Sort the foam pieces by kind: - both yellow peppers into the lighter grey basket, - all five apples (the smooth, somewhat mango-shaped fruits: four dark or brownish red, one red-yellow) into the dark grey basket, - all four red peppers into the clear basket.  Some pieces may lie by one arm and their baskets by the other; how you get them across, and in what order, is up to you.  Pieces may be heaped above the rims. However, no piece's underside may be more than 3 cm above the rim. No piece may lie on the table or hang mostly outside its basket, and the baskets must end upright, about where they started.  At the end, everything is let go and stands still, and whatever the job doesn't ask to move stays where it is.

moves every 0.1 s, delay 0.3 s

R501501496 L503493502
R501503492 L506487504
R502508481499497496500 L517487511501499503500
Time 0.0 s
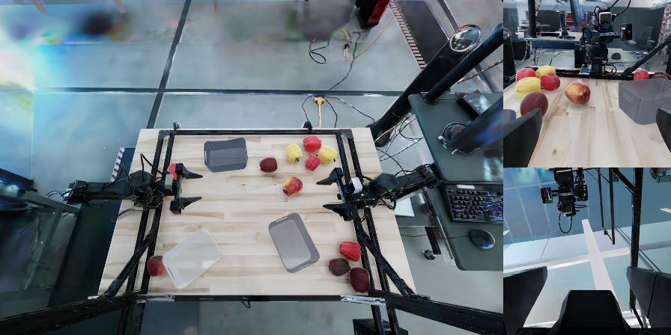C565 R560676305401489491510488401081 L456687316600504505505496400081

R504511472498495493500 L527494516502499507500
R508515460497488482500 L537504523503498515500
R510518453496482472500 L544512527503497523500
R512518451497478466500 L549519532502496532500
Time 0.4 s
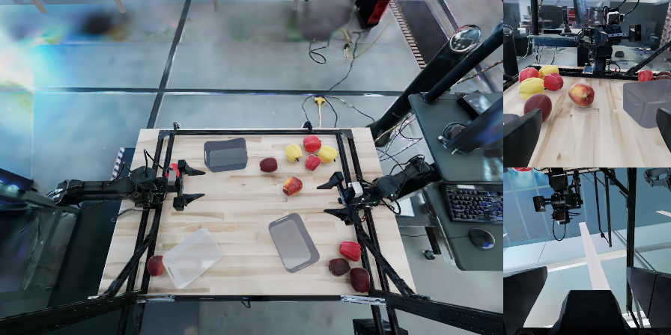C565 R561679298401494487514487402081 L461684320599508507507497400081

R513517455498479465500 L552523534502496536500
R517518458502482464500 L550524533500496537500
R520519458504484463500 L548524532498497536500
R524520461508486463500 L543522529496498532500
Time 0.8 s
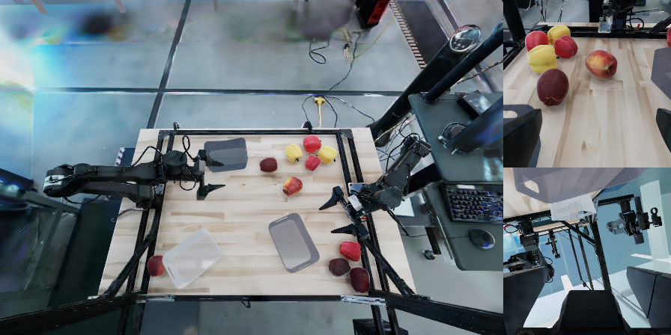C565 R565686279414533462530473408081 L480692332587549512511504401081

R528520462511488463500 L539519527495498529500
R536522467516490464500 L536517524494499525500
R539523471520492465500 L534516523493499523500
R537529476518495473500 L533515523494499517500
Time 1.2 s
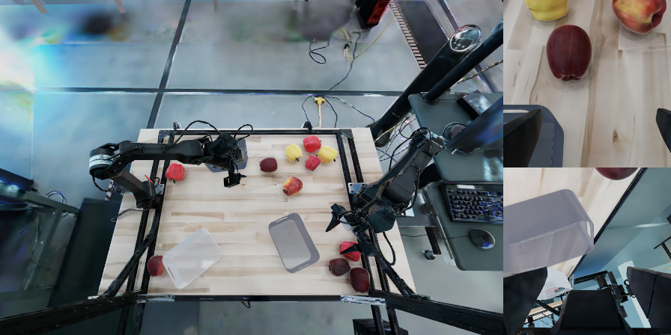C565 R574695263452575455533467411081 L497702344555583511512505401081

R533533478515497481500 L534514522496499512500
R520530487509499490500 L527511517498500506500
R509523494504500496500 L520508512
R502512499 L510503506
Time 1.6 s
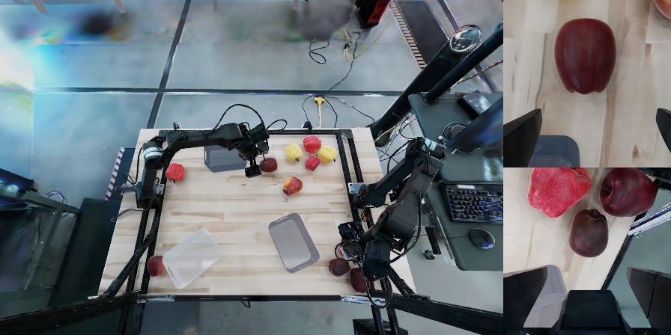C565 R588706252488596474529478407081 L511709353532595505513501401081

R501504500 L504500501
hold
hold
hold
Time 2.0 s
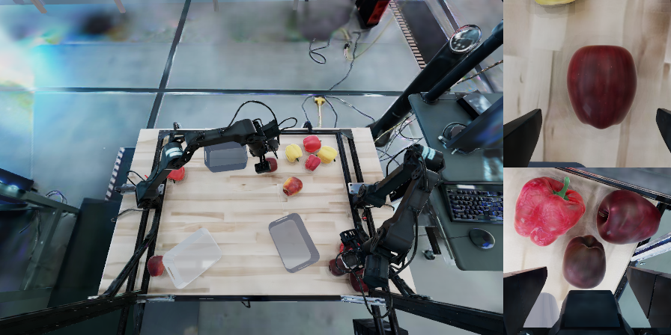C565 R591712251492597477528480406081 L516711356530595504513501401081

R496507497 L503509499
R491515494 L507517498
R488523492 L510526498
R488527491 L510529499
R491526492 L509526499
R493522493 L507523501
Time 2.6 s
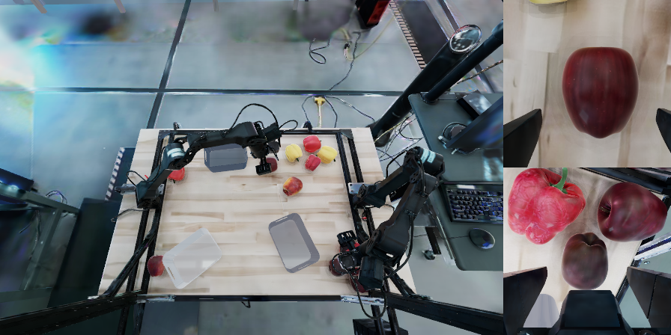C565 R587717249491597477527480406081 L518717356530595504512500401081

R497518495 L506516501
R497514497 L505514501
R499510498500500500460 L504508501500499500460
R500507499500500500460 L503505501500500500460
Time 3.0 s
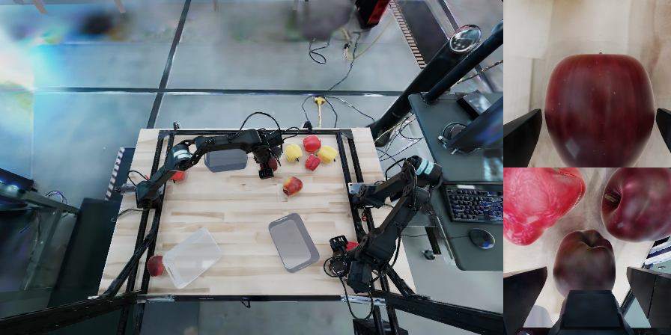C565 R584726246491597477527480406081 L521726356530595504512500401081

R501503500500500500460 L501502500500500500460
R500501500500500500460 L501501500500500500460
R500501501500500500460 L500501500500500500460
R501501500500500499460 L501500500500500500460
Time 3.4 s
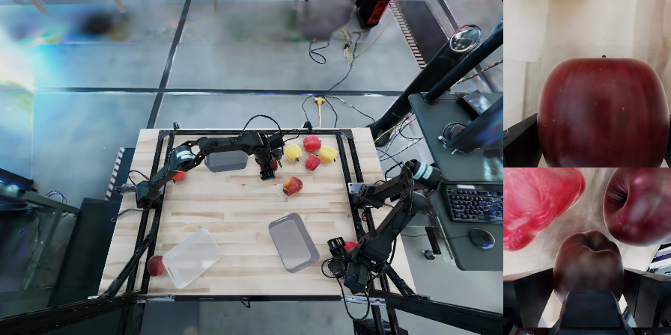C565 R584729246491597477528480406060 L521728356530595504512500401069

hold
hold
hold
hold
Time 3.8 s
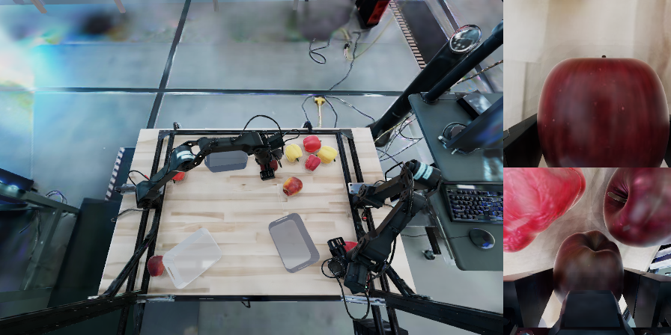C565 R584729246491597477527480406060 L522729356530595504512500401068

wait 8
R500489501 L499494499
R501479502 L498488500
R496458507 L496473499498497499490
R492444512 L494462500497493499490
R478442522500502501490 L488454502494483499490
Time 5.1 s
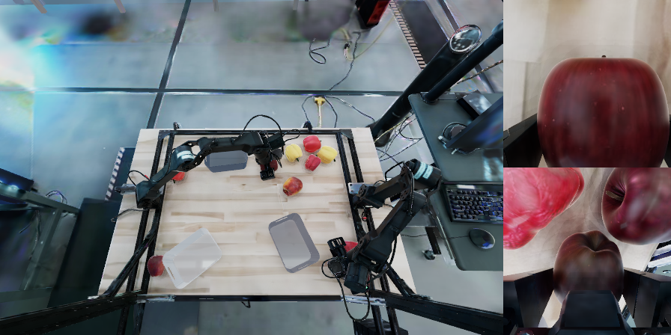C565 R584725246492597478527480406060 L521728356529596504512500401068

R469451533502503500490 L483451502490475499490
R456466540501505501490 L472456505488470498490
R451480543501505500490 L464464508487469498490
R447492545501505500490 L456481511487467499490
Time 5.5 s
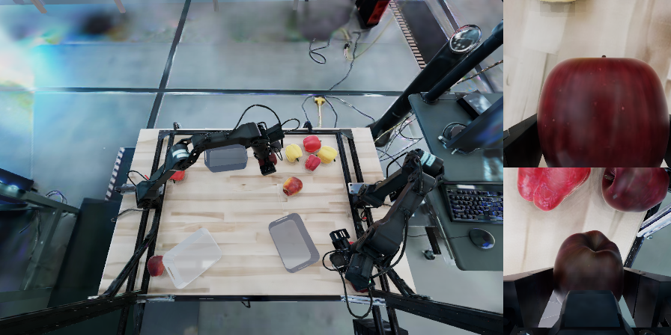C565 R576704254491597478525481405060 L517711356529596503533493406068

R446497546501505500490 L452494512486467499490
R445499545500505501490 L450506513487469499490
R445499545500505500490 L451510513488470499490
R445499544500505500490 L461515511492479499490
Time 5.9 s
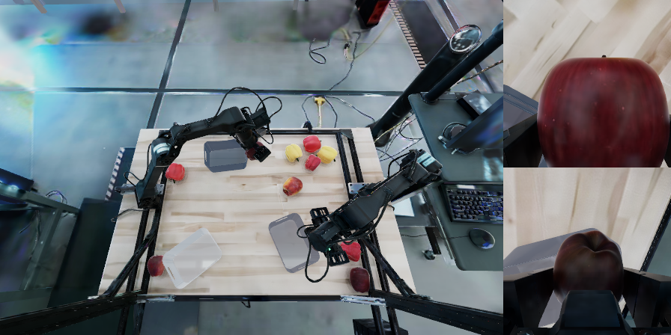C565 R555699272490597480518482403060 L501702360529596500571478433068

R445499545500505500490 L471520507495488499490
R446503545500505501490 L486526504499496499490
R446506544499505502490 L495530502
R451522540499504501490 L500530500
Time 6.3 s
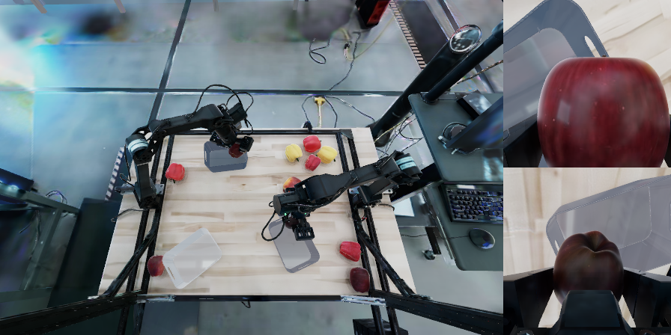C565 R533699291489597481510482402060 L484707364531595498587471461068

R456537535499504501490 L500529501
R470547524 L500523501
R480549515 L500518500
R490540506500501500490 L501514500
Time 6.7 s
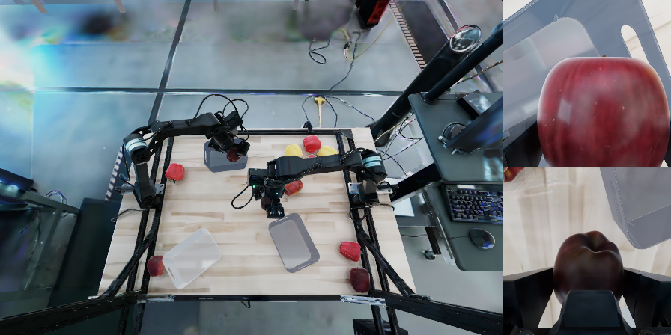C565 R514709307487597480504481402060 L483719364531595498587471461068

R496528503 L501513500
R498518502 L500508500
R499517501 L501504500
R499509500
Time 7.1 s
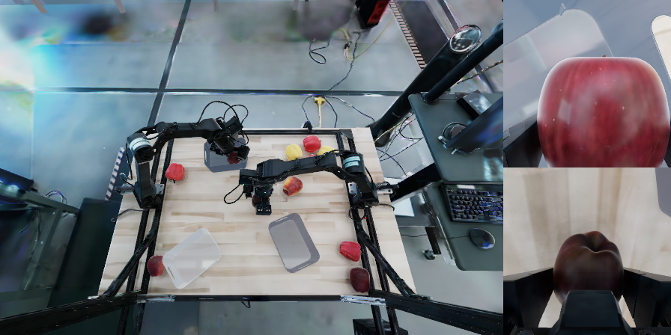C565 R509725311486597480502480402060 L483726365531595498587471461068

R499503500
hold
hold
hold
